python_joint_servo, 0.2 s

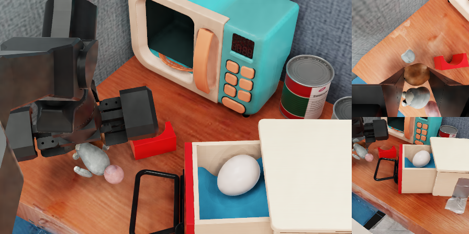R joints 40 82 43 -26 -1 -12, 238 202 55, 31 29 -91, 78 -62 7, 34. Camera -25 -185 591, 51 45 -73, 66 -75 0
arm.servo_j([0.694, 1.428, 0.752, -0.458, -0.019, -0.215])
arm.gripper.move(0.034)

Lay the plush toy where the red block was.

arm.servo_j([0.691, 1.453, 0.722, -0.405, -0.022, -0.216])
arm.gripper.move(0.029)
